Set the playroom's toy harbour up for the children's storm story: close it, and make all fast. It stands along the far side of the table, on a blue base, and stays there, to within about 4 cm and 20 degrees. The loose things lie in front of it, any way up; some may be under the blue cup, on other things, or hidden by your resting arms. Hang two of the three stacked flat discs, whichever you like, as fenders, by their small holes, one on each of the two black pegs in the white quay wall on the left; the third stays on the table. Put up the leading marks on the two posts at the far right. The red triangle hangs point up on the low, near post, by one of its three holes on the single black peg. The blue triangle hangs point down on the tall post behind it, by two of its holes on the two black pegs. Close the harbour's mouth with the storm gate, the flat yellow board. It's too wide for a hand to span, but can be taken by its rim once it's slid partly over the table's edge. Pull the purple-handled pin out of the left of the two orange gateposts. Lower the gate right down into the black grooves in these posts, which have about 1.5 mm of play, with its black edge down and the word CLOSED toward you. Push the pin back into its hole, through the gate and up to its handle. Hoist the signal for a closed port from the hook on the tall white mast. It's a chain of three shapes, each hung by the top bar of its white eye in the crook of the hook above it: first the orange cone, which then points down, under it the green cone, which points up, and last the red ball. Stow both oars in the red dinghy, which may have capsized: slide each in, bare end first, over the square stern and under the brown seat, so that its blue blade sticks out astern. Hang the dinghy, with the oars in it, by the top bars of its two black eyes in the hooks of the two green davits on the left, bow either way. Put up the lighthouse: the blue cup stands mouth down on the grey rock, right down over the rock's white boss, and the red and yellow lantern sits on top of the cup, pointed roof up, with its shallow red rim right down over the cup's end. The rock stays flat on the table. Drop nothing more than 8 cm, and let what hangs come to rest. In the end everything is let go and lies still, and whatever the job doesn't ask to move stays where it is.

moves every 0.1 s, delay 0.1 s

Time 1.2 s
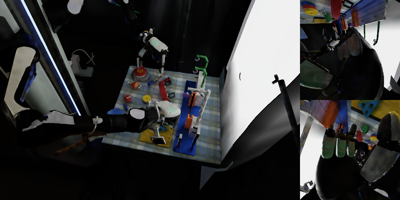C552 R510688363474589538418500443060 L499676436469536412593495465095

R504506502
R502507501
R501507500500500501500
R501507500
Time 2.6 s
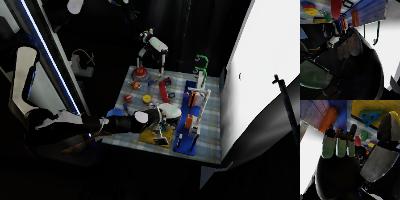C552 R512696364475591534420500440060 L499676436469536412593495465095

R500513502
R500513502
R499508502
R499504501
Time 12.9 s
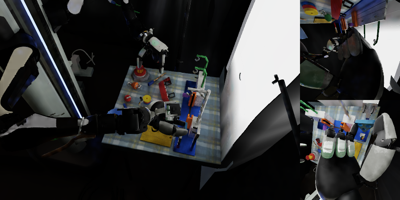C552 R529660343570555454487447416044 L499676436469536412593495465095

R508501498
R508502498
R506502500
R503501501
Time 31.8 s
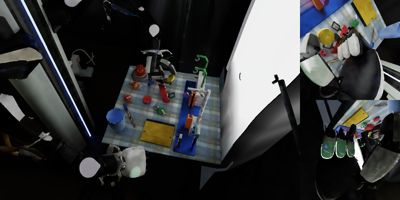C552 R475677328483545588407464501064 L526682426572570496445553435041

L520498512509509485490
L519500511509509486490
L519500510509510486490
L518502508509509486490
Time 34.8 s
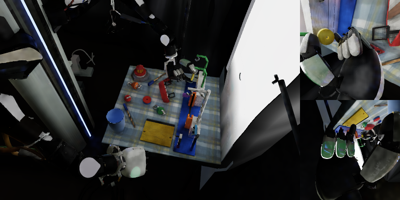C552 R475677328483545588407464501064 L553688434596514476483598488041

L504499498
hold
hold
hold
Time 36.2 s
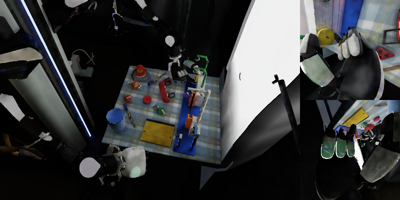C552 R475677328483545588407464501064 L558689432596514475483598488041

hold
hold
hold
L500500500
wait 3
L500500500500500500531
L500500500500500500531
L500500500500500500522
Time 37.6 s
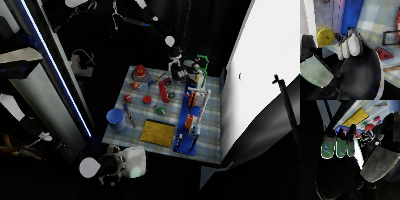C552 R475677328483545588407464501065 L558689432596514476482598487059

L500499501500500500505
L500499500500500500505
L500500501500500500505
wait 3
L488497503
L477495506
L473493508499499503500
L476493510498497507500
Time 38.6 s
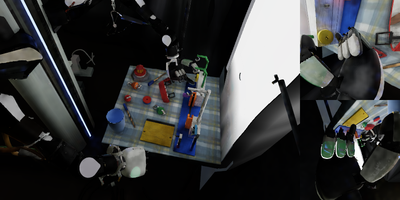C552 R475677328483545588407464501065 L554687432596514477482597485061

L479490511496493511500
L480489511496491515500
L482486508495490515500
L483486508496489515500
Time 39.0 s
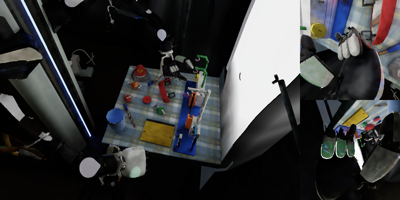C552 R475677328483545588407464501065 L545684436594530487467592477061

L483487506496488515500
L482486504496489514500
L480486498496489514496
L478488495496489515500
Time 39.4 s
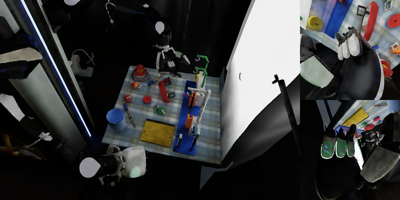C552 R475677328483545588407464501065 L539679438587549502455582465061

L474491489496491515500
L472494486496491515500
L470497483497492516500
L470499481498494517500
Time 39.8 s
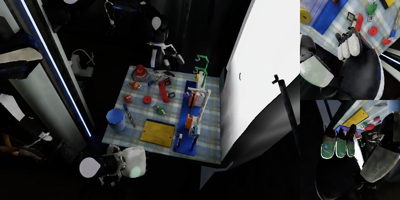C552 R475677328483545588407464501065 L529677434574566512446569453061

L471501480499495518500
L471503478499495518500
L473504478500495518500
L474505479500496518500
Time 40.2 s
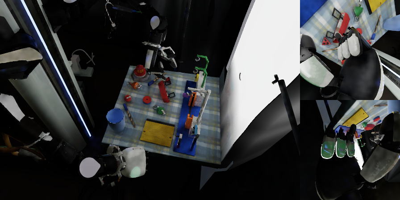C552 R475677328483545588407464501065 L519678428553583518435554446061

L475506478501496518500
L477507479501495518500
L477507479501496518500
L477507480501496519500
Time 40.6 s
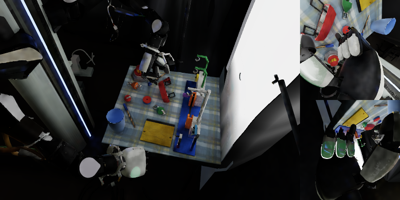C552 R475677328483545588407464501065 L510680421530593522429537440061

L478508480502495519500
L479508480502495518500
L480508480502495518500
L480508481502495519500
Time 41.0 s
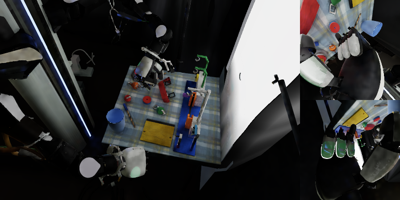C552 R475677328483545588407464501065 L503682415507597525427522435061

L482510484503495518500
L484510486503495517500
L490507490502497511500
L492507492501497510500
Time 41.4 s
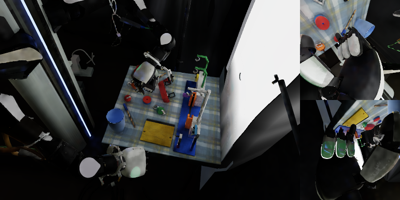C552 R475677328483545588407464501065 L497685409483595528429508430061

L491508493502496511500
L494507496502497509500
L497507497500500504500
L498508499
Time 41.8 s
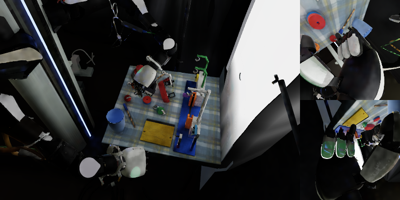C552 R475677328483545588407464501065 L495687407471591528432501427061

L498509500
L498509500501500501500
L499508500
L499508499
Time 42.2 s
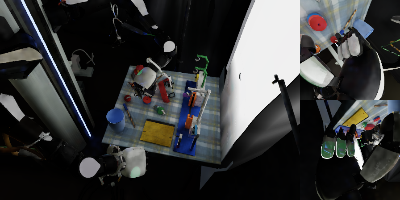C552 R475677328483545588407464501065 L495691407470591528432500427061

L499505500
L499502499
hold
hold
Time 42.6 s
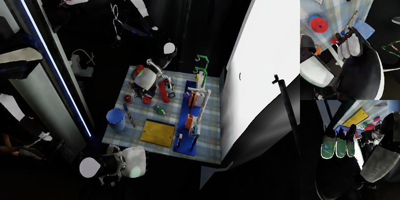C552 R475677328483545588407464501065 L494692407470591529432500427061

hold
L499509499
L500518498
L500516499
L499512499
L500510499
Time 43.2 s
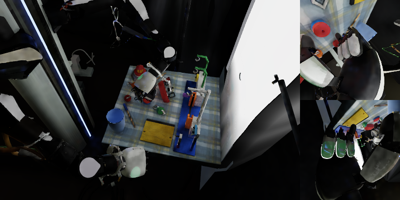C552 R475677328483545588407464501065 L494698407469591529432500427061

L500511500
L499511500
L499508500
L499503500
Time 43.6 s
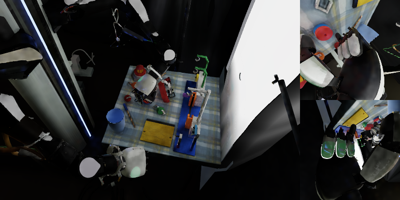C552 R475677328483545588407464501065 L495700407469591528432500427061

hold
L500500500500500501466
L500500500500500501466
L500501500500500500476
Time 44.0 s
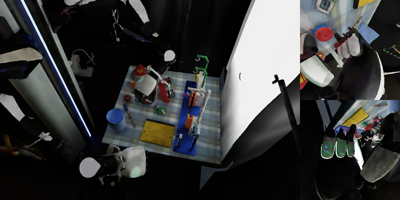C552 R475677328483545588407464501065 L495701407469591528432500427046

L499500500500500500490
L500500500500500500490
L500500501500500500490
L502500499
L505500496
L506499494
L506499493
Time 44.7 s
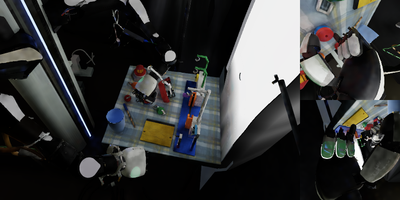C552 R475677328483545588407464501065 L495701406468590528432499427040

L505499494
L503501496
L501501498
hold
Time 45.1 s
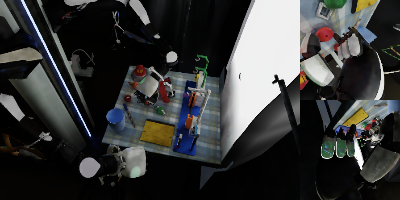C552 R475677328483545588407464501065 L497701405468590528432499427040

hold
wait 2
L501500499500500500521
L501501500500500500521
L500501500500500500515
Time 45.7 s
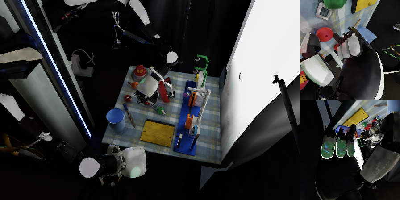C552 R475677328483545588407464501065 L497701404468591528432499427044

L500500500500500500510
L500499500500500500507
L500500501500500500506
L500500501500500500505
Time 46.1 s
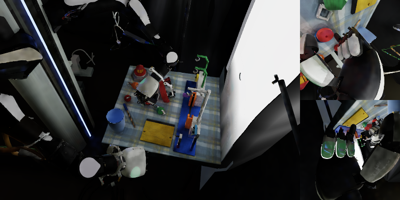C552 R475677328483545588407464501065 L497701404468591528432499427050

L500500500500500500505
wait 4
L499491501494501497500
L498482503487503493500
L498482508485503492500
L501486513485501491500
L502492513485500491505
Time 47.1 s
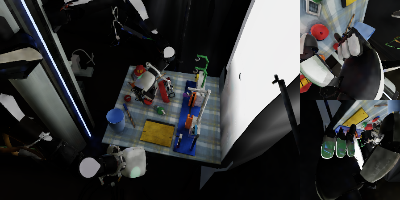C552 R475677328483545588407464501065 L496696404479597513428493431050

L501498515486501491505
L500501515487501490505
L500501514487500490500
L499500512487500490505
